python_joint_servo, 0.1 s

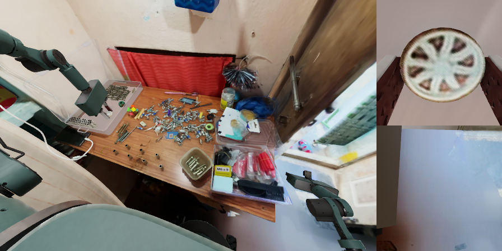R joints 118 -88 72 76 -9 -52 -158, 598 -408 -308, 58 -2 -81, 0 -100 2, 86. L joints -89 59 126 -105 18 -42 99, 520 587 23, 1 0 -100, 92 38 1, 40. Base. Head 20 55. Camera 257 19 467, 53 27 -80, 32 -94 -10
right.servo_j([2.060, -1.541, 1.261, 1.319, -0.150, -0.904, -2.760])
right.gripper.move(0.086)
left.servo_j([-1.545, 1.027, 2.196, -1.833, 0.311, -0.728, 1.727])
left.gripper.move(0.040)
base.move(0.000, 0.000, 0.000)
head.move(0.348, 0.960)

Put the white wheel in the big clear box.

left.servo_j([-1.539, 1.025, 2.189, -1.828, 0.311, -0.729, 1.725])
left.gripper.move(0.057)
